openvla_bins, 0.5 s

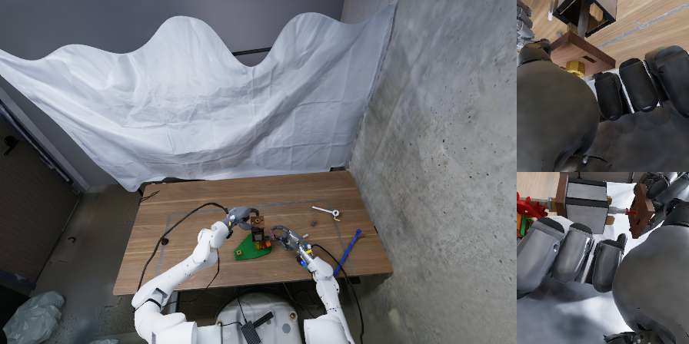R 80 304 1155, -96 -10 -28, 23 35 -91, 56, tips -76 -133 221, -76 -201 222, -31 -144 124, -10 -148 121, 4 -149 111. L -13 248 1159, 52 56 64, -8 -72 69, 63, tips -60 126 229, -59 203 230, -23 143 133, -4 147 129, 11 154 118. Camera 1311, -3 -66 -75

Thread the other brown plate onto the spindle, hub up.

128 128 128 128 128 128 156 128 128 128 128 128 128 128 128 128 128 128 128 128 128 128 128 134 134 128 128 128 55 128 128 128 128 128 128 128 128 128 128 128 128 128 128 128
